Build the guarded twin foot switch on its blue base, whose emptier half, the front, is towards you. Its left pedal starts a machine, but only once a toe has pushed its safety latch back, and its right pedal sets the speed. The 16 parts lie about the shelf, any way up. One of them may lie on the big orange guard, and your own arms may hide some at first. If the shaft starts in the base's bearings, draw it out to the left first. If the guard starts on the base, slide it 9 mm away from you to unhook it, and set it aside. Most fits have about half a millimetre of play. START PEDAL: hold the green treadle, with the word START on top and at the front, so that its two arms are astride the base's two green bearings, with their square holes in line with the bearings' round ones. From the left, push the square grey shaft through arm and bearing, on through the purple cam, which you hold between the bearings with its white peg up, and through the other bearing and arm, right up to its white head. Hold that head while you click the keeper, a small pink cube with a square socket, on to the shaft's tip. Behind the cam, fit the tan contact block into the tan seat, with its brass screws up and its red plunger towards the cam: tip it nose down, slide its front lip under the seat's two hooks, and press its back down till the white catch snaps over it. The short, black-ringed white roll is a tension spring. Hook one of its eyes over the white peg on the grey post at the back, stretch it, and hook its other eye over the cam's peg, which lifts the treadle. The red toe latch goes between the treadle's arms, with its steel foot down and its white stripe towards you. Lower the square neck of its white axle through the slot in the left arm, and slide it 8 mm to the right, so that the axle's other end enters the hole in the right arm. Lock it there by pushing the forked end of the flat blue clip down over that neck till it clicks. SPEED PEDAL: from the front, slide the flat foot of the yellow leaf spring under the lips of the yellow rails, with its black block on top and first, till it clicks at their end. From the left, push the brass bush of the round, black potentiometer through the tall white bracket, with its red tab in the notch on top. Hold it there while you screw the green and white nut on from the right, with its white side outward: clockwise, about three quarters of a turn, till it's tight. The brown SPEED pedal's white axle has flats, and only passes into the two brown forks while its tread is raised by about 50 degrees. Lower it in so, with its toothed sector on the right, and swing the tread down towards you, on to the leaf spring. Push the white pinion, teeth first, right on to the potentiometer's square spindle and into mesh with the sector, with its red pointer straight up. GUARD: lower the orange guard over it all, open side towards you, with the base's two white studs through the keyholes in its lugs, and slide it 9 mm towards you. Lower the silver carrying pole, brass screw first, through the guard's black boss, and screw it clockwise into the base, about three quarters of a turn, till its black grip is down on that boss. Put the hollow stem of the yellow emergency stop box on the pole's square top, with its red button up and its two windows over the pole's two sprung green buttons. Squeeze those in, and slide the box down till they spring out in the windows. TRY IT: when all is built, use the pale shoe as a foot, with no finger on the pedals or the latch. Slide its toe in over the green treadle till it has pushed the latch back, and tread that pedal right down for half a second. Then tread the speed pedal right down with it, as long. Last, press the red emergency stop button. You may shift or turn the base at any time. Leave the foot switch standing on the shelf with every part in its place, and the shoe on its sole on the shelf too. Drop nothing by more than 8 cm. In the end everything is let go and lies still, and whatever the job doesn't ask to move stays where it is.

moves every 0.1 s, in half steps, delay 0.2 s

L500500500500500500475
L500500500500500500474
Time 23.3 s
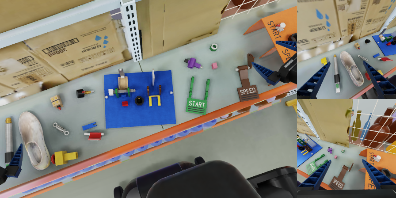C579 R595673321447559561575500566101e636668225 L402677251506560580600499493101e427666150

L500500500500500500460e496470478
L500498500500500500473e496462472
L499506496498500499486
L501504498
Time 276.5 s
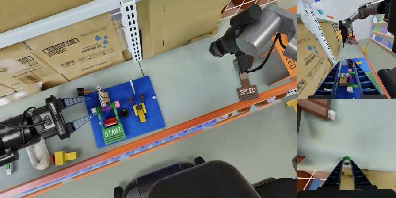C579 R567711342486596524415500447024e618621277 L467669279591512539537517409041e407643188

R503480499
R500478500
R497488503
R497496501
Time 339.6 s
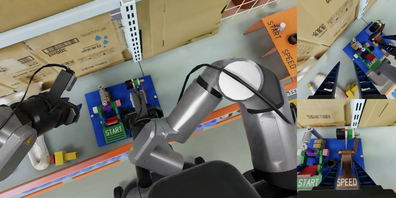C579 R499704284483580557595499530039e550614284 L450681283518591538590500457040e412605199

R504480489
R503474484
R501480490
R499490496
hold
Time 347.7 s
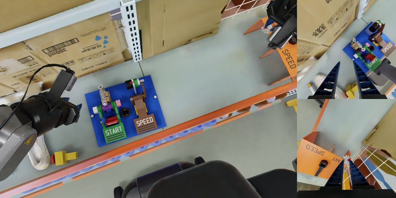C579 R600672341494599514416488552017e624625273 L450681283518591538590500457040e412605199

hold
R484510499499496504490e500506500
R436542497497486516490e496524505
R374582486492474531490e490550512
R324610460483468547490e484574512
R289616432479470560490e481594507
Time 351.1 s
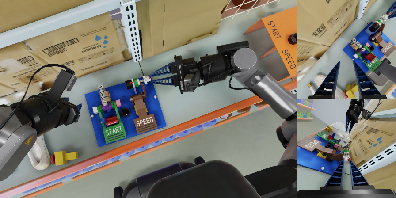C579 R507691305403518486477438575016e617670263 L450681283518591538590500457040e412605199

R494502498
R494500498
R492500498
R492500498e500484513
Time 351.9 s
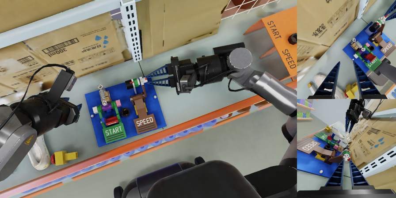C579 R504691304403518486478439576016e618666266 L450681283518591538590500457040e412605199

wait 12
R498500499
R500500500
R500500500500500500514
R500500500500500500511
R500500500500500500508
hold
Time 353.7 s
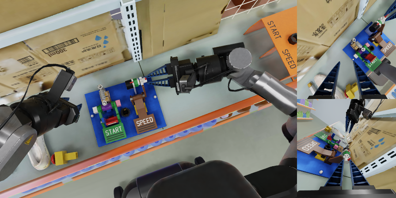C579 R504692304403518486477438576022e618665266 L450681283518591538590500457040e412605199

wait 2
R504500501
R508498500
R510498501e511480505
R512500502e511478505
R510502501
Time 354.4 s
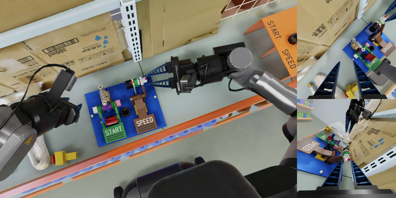C579 R505691304403517486478438576026e619665266 L450681283518591538590500457040e412605199

R510500503
R510498503
R511498504
R512500502
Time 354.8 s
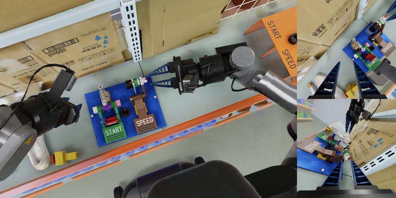C579 R506691304403518486477438576026e620662267 L450681283518591538590500457040e412605199

R512502502
R510500501e508486502
R506502502e505488504
R503504503
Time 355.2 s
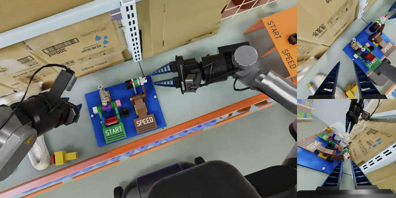C579 R508690304403518486478438576026e621662266 L450681283518591538590500457040e412605199

hold
hold
hold
hold
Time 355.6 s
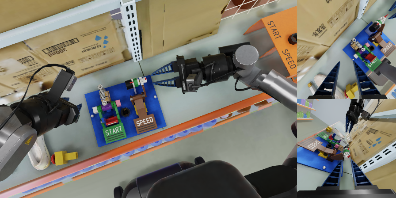C579 R509691304403518486477439576026e621660267 L450681283518591538590500457040e412605198

L488498498e497502491
L455490490e494506473
L416480480e490508453
L393474468e489508440
L393472460e494506439
L409474461e498504447
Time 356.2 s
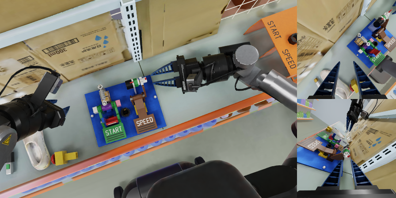C579 R509691304403518486477438576026e621660267 L438678280518591538590501456040e411606193

L443480474e500504466
L476492488e500502485
L497500497
hold
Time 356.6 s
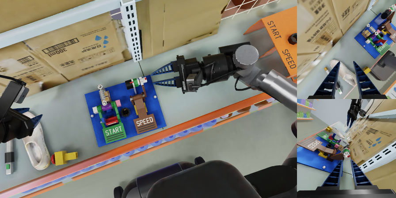C579 R509691304403518486477438576026e621660267 L423674273518591538590500457040e410607184

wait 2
Re500498500
R501500498506498500500e501496503
R503502499513496498500e501492503
R506504500518494495500e500490506
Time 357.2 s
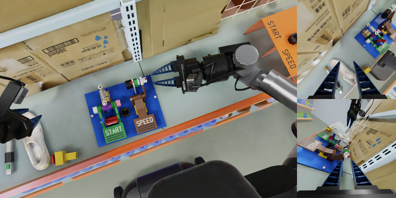C579 R509691304403518486477438575026e621660267 L423674273518591538590500457040e410607183

R509504499525490495500e501486509
R509504499529486494500e501482511
R512506502534486492500e500478513
R516506503538484491500e503476511
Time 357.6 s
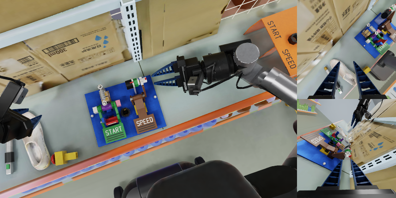C579 R510691304404523483472428563026e621658268 L423674273518591538590500457040e410607183

R520508502543480490500e503472511
R521508507547478492500e502470513
R526508510549478490500e502466513
R532508512552474489500e503464511
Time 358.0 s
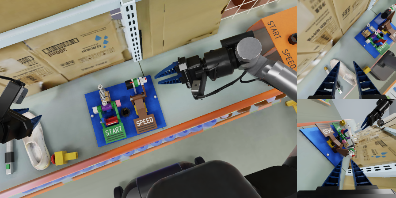C579 R514693304409535479460414530026e621652271 L423674273518591538590500457040e410607183

R536506513554472490500e503462511
R538504518555470490500e503462509
R544504520556468488500e504460508
R549502524557466486500e504458508
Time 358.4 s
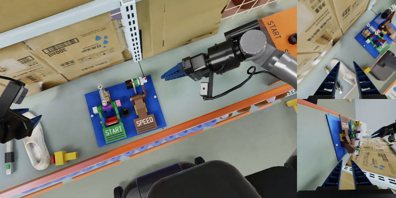C579 R521695307416550477452413486026e622645273 L423674273518591538590500457040e410607183

R554500527557464486500e505456506
R559498531555462486500e503456503
R565496533553462483500e504458499
R567492534553460483500e507458498
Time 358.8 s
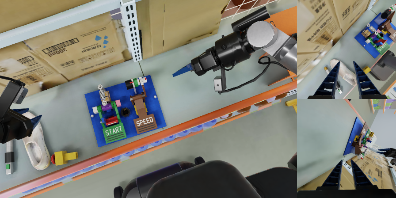C579 R532695312428566480456433440026e623637274 L423674273518591538590500457040e410607183

R571488535552458483500e508456494
R575484536548460481500e507458492
R578480537546460481500e509460490
R581478536544460480500e510460488
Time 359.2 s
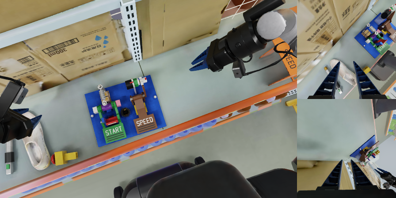C579 R544694317440579486471463412026e624629274 L423674273518591538590500457040e410607183

R583474535540460479500e509462486
R584472533536460478500e509464486
R583470530534462479500e509468484
R583468528532464479500e512470481
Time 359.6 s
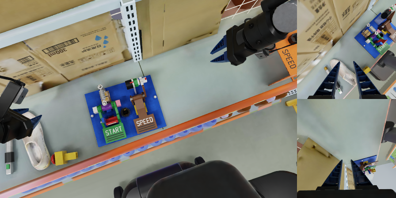C579 R563689325457590497502498400026e626621271 L423674273518591538590500457040e410607183

R585468524528466477500e510472480
R581466521524466478500e510474480
R578466518521468479500e510478480
R575466515519472481500e511480478
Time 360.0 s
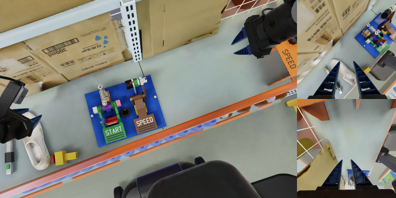C579 R578684329470595505527514405026e628616268 L423674273518591538590500457040e410607183

R572468510517474480500e511482478
R567470508514476481500e511484478
R561472505511478485500e510488480
R558474503511480487500e510490482
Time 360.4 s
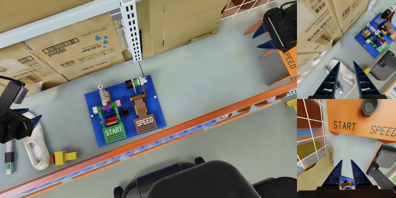C579 R593677332482598512550520416026e630612264 L423674273518591538590500457040e410607183

R552478502509482486500e510490482
R544482501506486487500e506492487
R535484501505488491500e505494489
R532486499504492493500e505496489
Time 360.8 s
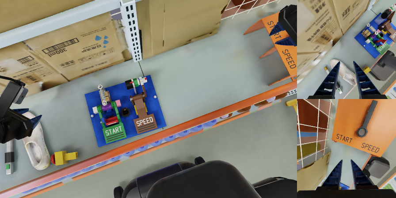C579 R605672332490598517565519427026e631610260 L423674273518591538590500457040e410607183

R523490499504494495500e505498491
R513494500e504498495
R507500498e501500498
R504502499
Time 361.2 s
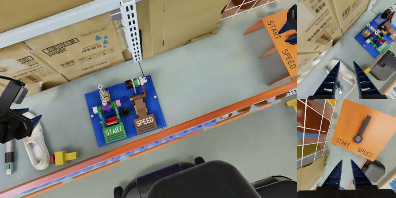C579 R609670332492598519570519431026e632609259 L423674273518591538590500457040e410607183

R504502499
R504502499
R503502499
R503502499
hold
R510506501501496496500e500500500
R529518509504486489500e500500500
R552532516505474478500e501500498
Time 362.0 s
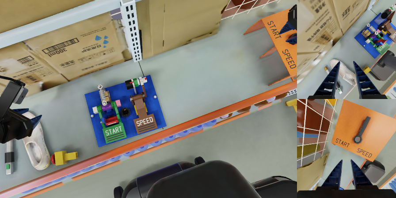C579 R609670332493598519570518431026e632609259 L423674273518591538590500457040e410607183

R565540518506466473500e501500498
R568538517505464472500e503500497
R562532511501468475500e503500497
R539520508500480485500e501498498
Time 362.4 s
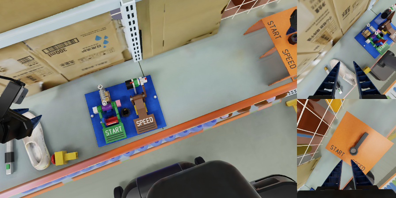C579 R620677336504597522585508448026e633609258 L423674273518591538590500457040e410607183

R518506503502492494500e501498498
R503498503
hold
hold
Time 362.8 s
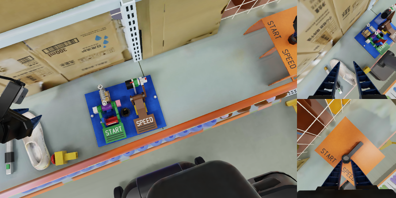C579 R627680337511596524591500459026e633610258 L423674273518591538590500457040e410607183

hold
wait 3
R500500500500500500523
R500500500500500500523
R500500500500500500514
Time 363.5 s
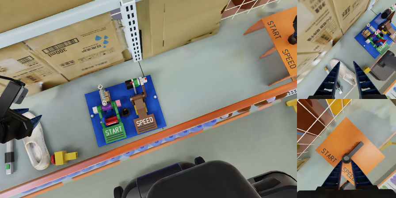C579 R627680337511596524591500460031e633610258 L423674273518591538590500457040e410607183

hold
hold
hold
hold
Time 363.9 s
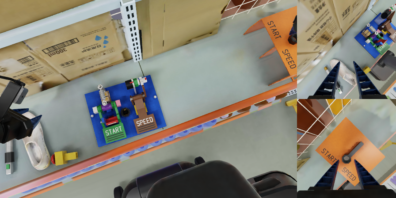C579 R627680337511596524591500460049e633610258 L423674273518591538590500457040e410607183

R502506501
R501514503498500499500
R502520501
R502520501
R504518501
R501518503
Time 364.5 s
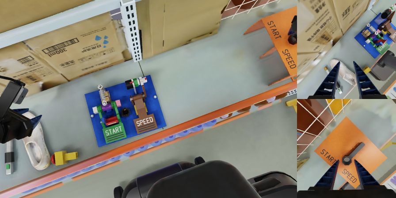C579 R627682338511596524591500460049e633610259 L423674273518591538590500457040e410607183

R502516501
R502514501
R503510499498500499460
R501506498498500499460
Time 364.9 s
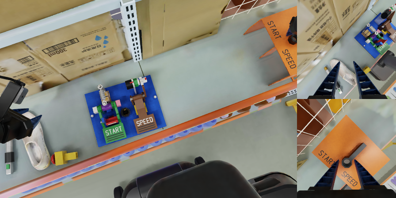C579 R627685338511596524591500460049e632610259 L423674273518591538590500457040e410607183

R501502498500500500464
R501502498500500500469
R501502498500500500469
R501502498498502499469
